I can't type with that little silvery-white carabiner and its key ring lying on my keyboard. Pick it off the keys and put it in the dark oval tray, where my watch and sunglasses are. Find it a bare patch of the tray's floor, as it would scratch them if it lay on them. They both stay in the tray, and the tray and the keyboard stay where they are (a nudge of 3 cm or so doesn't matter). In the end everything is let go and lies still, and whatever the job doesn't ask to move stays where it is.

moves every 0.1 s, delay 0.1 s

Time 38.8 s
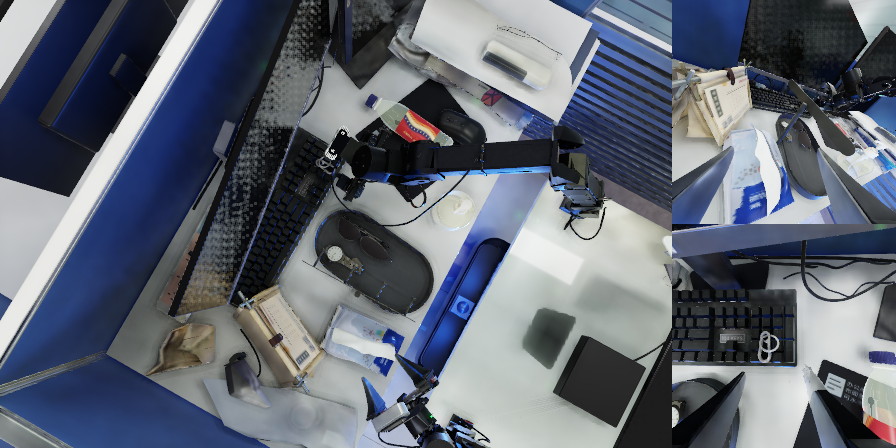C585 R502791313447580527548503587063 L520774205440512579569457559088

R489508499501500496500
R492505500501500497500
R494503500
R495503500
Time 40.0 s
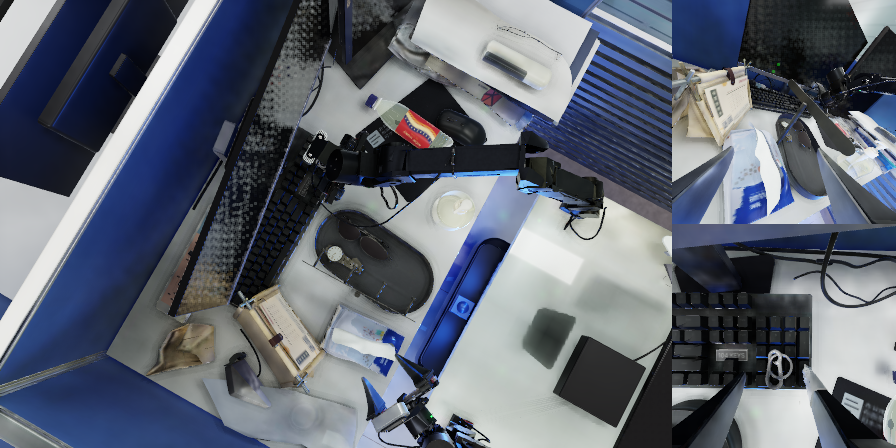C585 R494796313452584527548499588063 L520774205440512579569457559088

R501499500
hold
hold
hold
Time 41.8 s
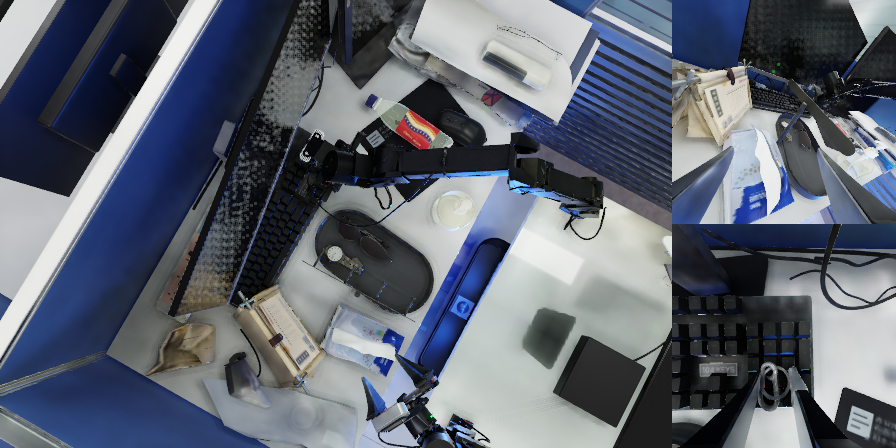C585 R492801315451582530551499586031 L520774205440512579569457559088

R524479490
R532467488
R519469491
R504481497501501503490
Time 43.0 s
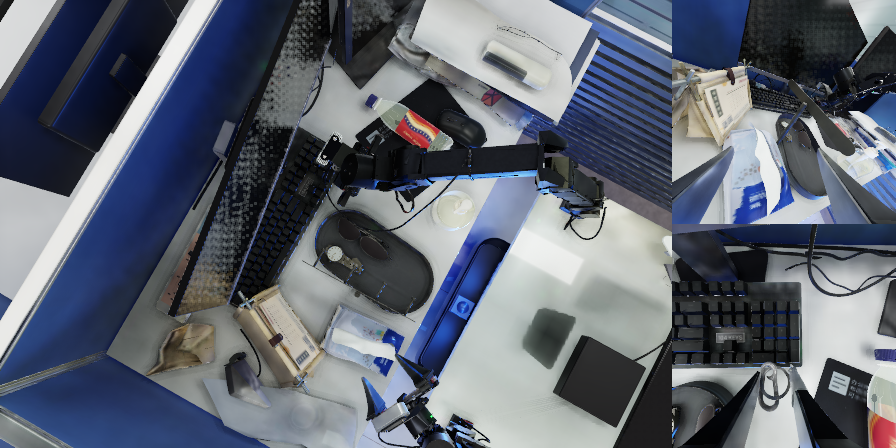C585 R501793312453583529550499586031 L520774205440512579569457559088

R499498500
R499498500
R499498500
R499498500
R499498500
hold
R504498485499496499490
R509497471499491498490
R512498462498488496490
R515501462497487496490
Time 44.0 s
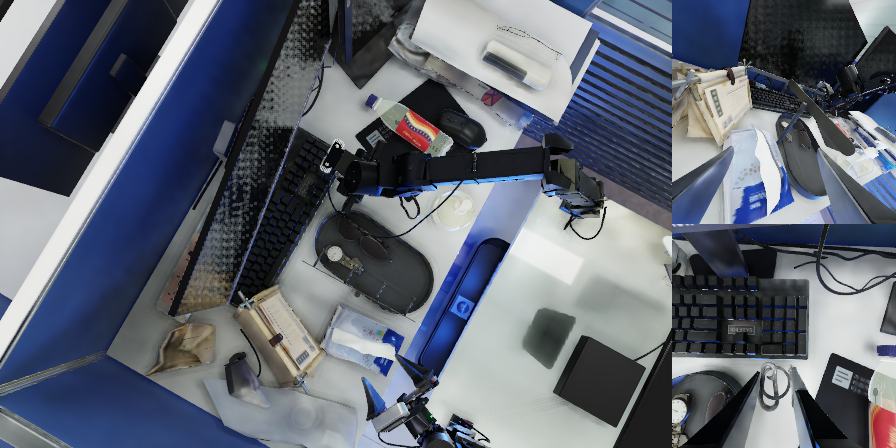C585 R504791303452584525544499590031 L520774205440512579569457559088

R518503464498487496490
R518502466498487497490
R518502465498487498490
R520502466498487499490
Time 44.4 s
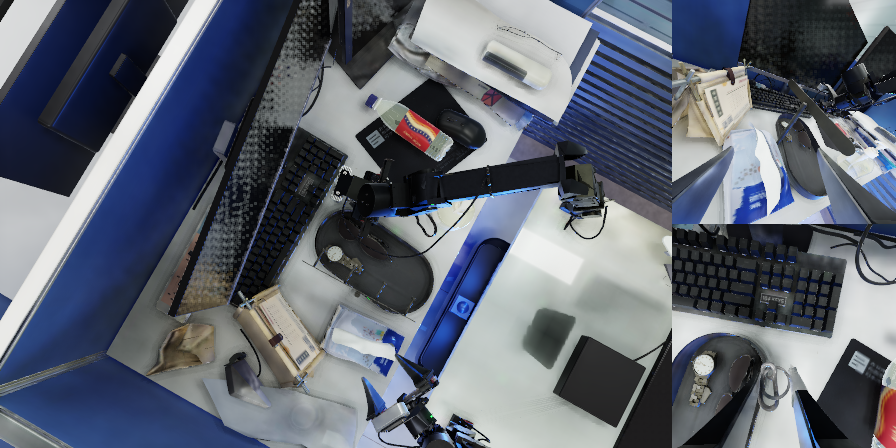C585 R510791292452586517532499595031 L520774205440512579569457559088

R520503467498487499490
R521504468498487500490
R523505469497487501490
R523506470497488501490
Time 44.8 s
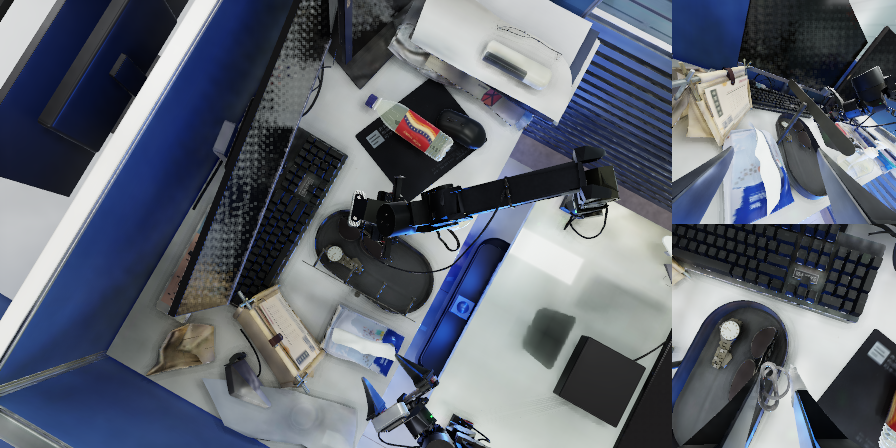C585 R520791279451587507515501599031 L520774205440512579569457559088

R522507470497488502490
R523509470498488502490
R523510470498489502490
R521512470498490502490
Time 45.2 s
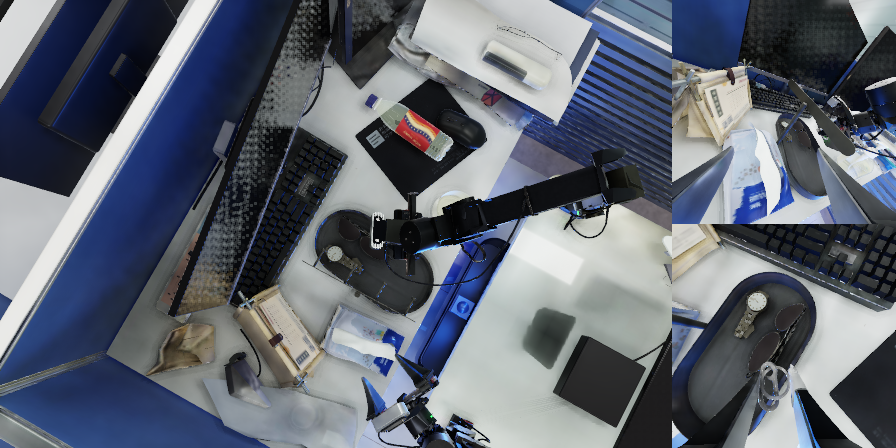C585 R528793270449586499503503600031 L520774205440512579569457559088

R520515469498491502490
R518516470498491502490
R511519472499493500490
R503520475500496499490
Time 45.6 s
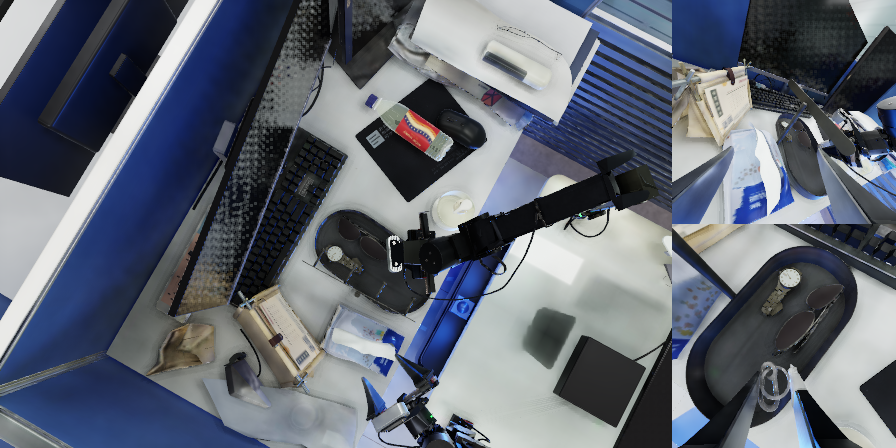C585 R536798258447584491491504599031 L520774205440512579569457559088

R501522479501497498490
R501519484502498498490
R499513489
R498512492
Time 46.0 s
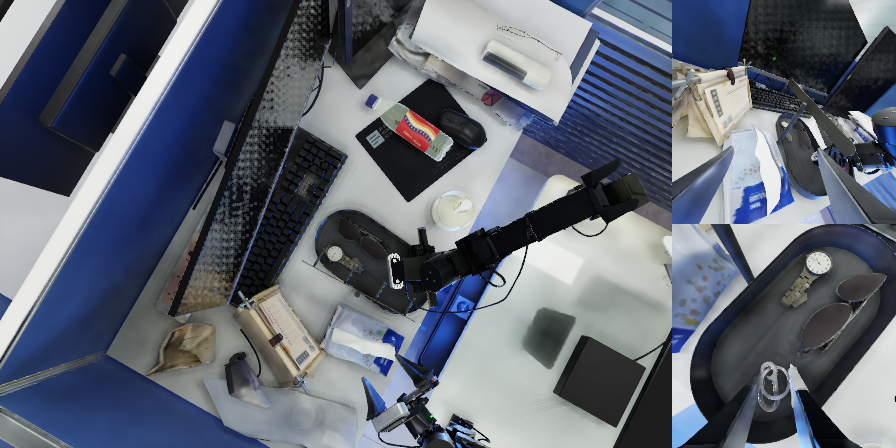C585 R537804252449586491488503599031 L520774205440512579569457559088

R498513495501500499490
R498513496
R498512497
R498511497501500498490
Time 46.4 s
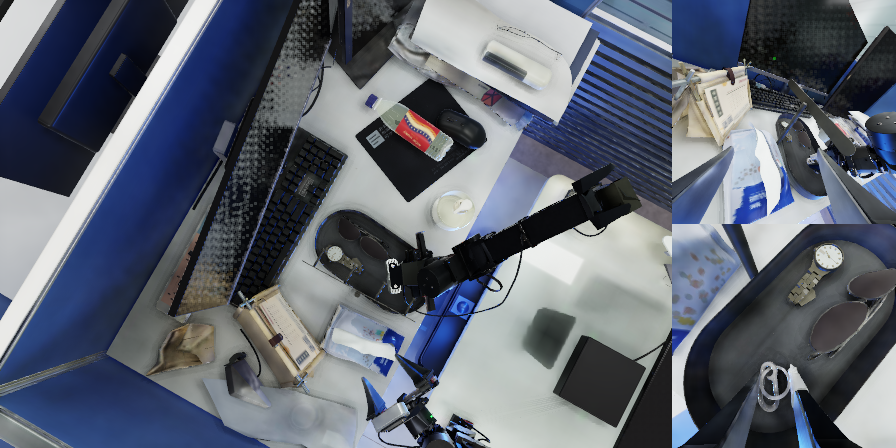C585 R536807251449586492488502599031 L520774205440512579569457559088

R498511497
R499512497
R501510499
R500506499
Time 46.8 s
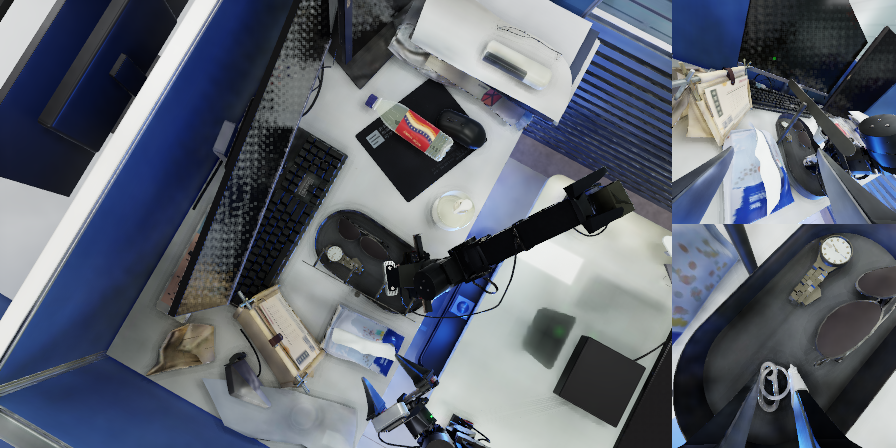C585 R535810250450587493488501599031 L520774205440512579569457559088

R500504499
R500504499
R501505499
R501505499
R501504499
R501502500
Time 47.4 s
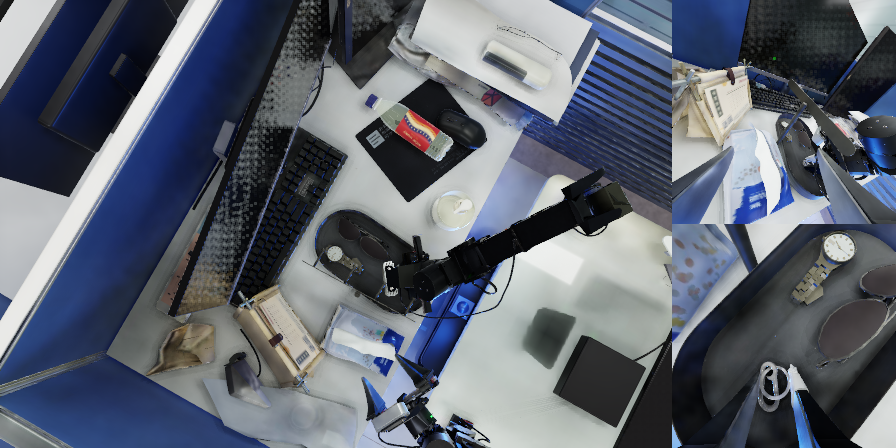C585 R535811249450587493488501599031 L520774205440512579569457559088

hold
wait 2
R500501500500500500514
R500501500500500500512
R500501500500500500510
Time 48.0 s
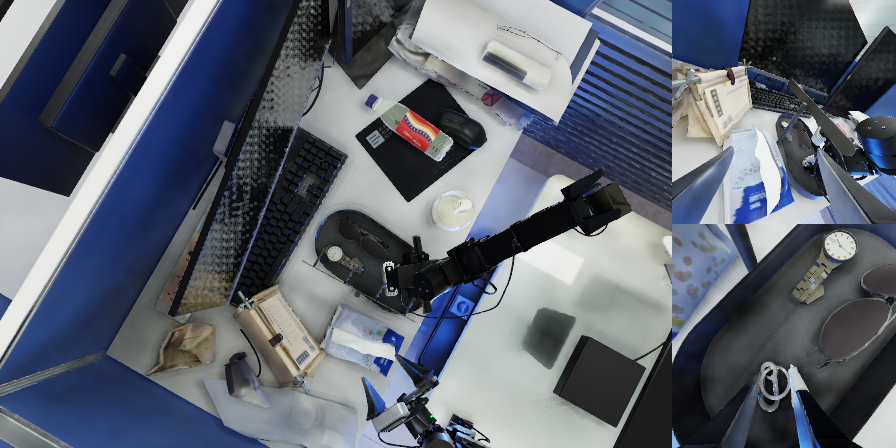C585 R535811249450587493488501599042 L520774205440512579569457559088

hold
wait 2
R507483508494498499500
R513465516489495499500
R508448513492494500540
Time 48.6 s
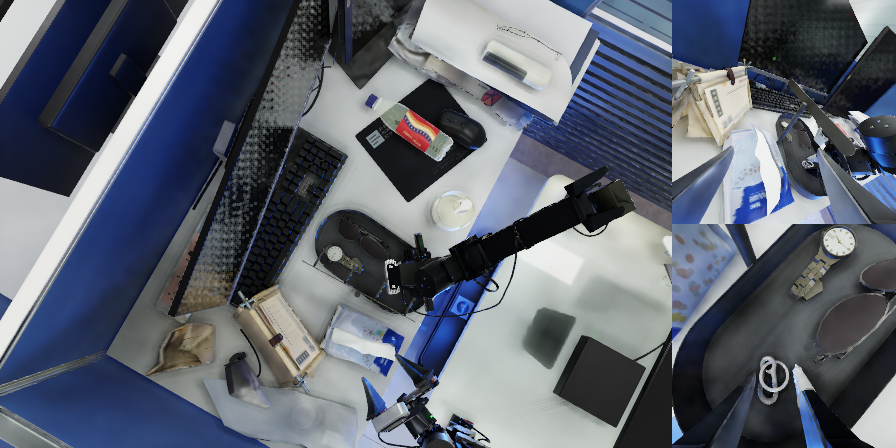C585 R537806252451586487487508599042 L520774205440512579569457559088

R501444504499494500540
R502467497502495499532
R504488500502497499512
R505501501
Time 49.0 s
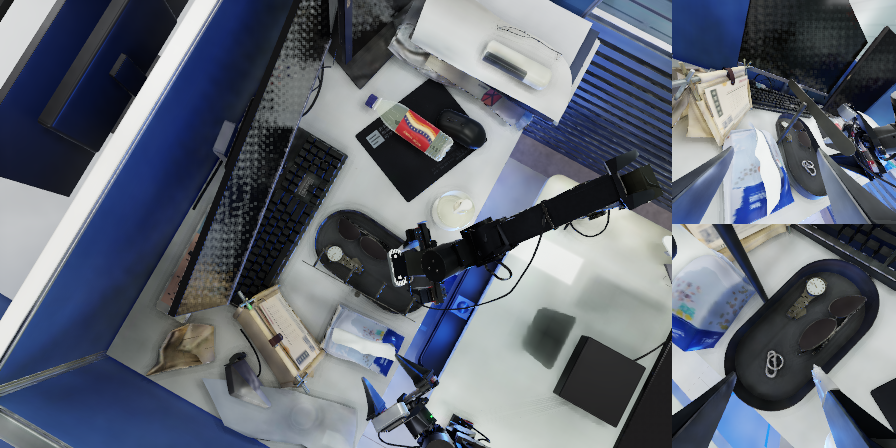C585 R537792253451585483483509598085 L520774205440512579569457559088

R502500501
hold
hold
hold
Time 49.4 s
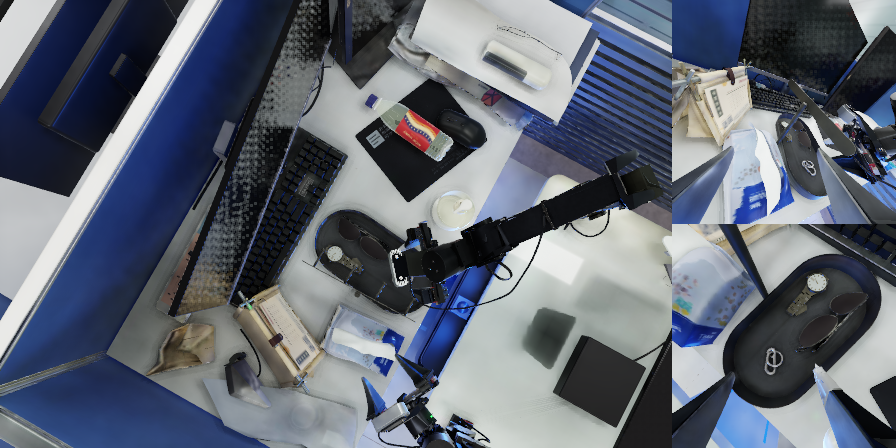C585 R537792253452586484482508598086 L520774205440512579569457559088

hold
hold
hold
hold
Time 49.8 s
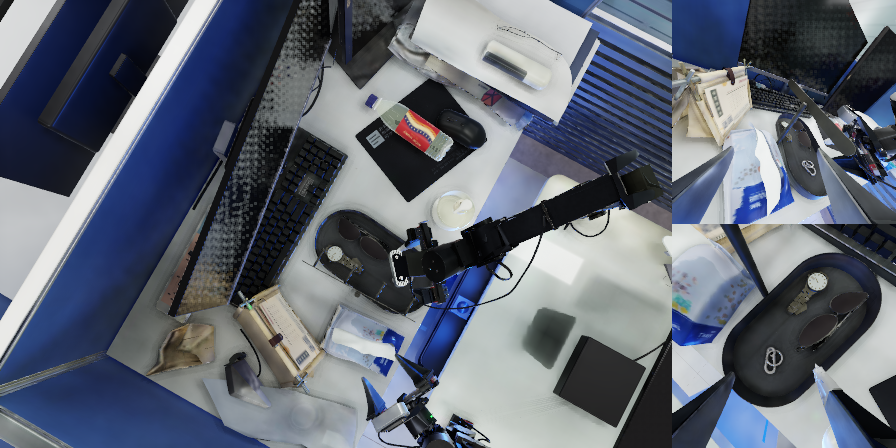C585 R538792253452586484481508598086 L520774205440512579569457559088

hold
hold
hold
hold
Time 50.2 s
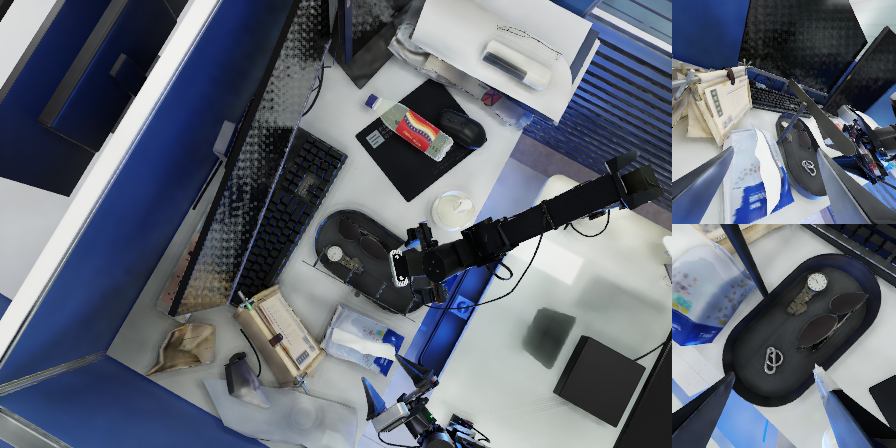C585 R538792253452586484481508598086 L520774205440512579569457559088

hold
hold
hold
hold
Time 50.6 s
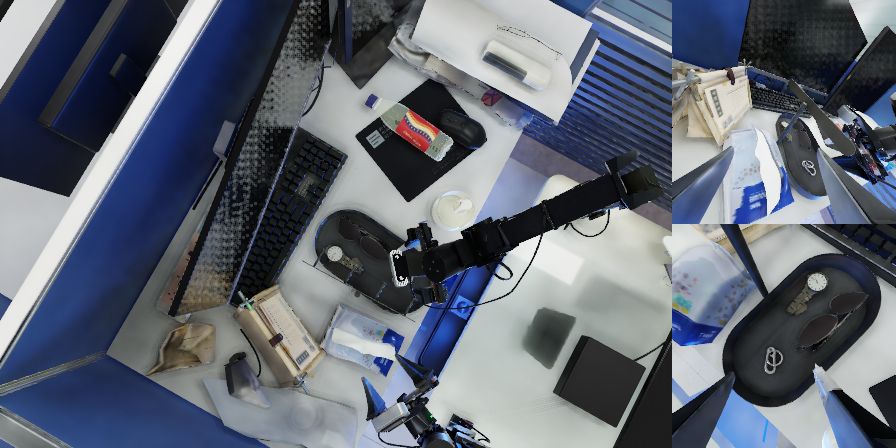C585 R538792253452586484481508598086 L520774205440512579569457559088

done
